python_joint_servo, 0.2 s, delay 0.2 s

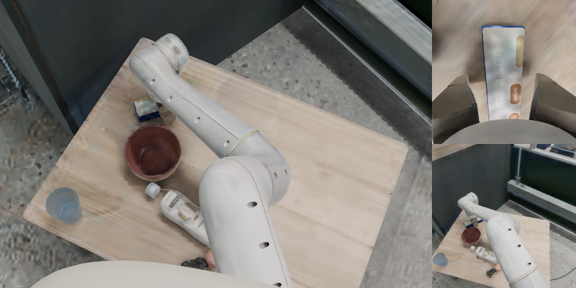R joints 25 75 50 28 -51 78 -70, 790 221 24, 18 10 -98, 87 44 20, 76. Camera 105 -13 1272, 42 6 -90, 13 -99 0
arm.servo_j([0.438, 1.303, 0.873, 0.497, -0.892, 1.358, -1.221])
arm.gripper.move(0.076)

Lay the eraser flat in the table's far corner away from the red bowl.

arm.servo_j([0.439, 1.305, 0.871, 0.493, -0.890, 1.358, -1.232])
arm.gripper.move(0.036)
